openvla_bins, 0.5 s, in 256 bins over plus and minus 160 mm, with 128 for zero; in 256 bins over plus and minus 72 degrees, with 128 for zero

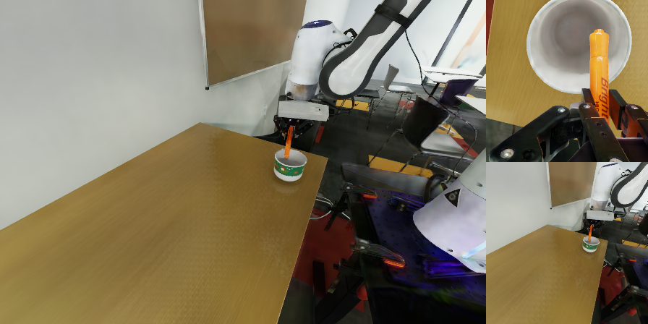R 170 -86 683, -1 69 72, -98 -14 13, 18. Camera 480, 3 -81 -59

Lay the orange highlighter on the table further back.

37 134 136 102 130 137 0
